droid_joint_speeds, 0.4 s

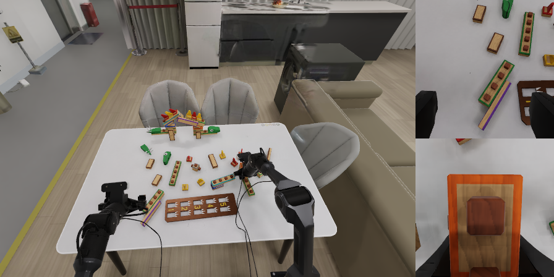R joints 10 123 -91 0 49 0, 466 -205 43, 23 5 -97, 19 -98 -1, 31. L joints 3 55 -46 0 43 1, 270 300 233, 68 3 -73, 2 -100 -2, 80. Camera -68 23 907, 69 -3 -72, -5 -100 0

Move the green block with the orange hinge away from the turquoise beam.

[-0.10, -0.36, 0.14, -0.10, 0.29, 0.59, 1.00, 0.00, 0.00, 0.00, 0.00, 0.00, 0.00, 0.00]
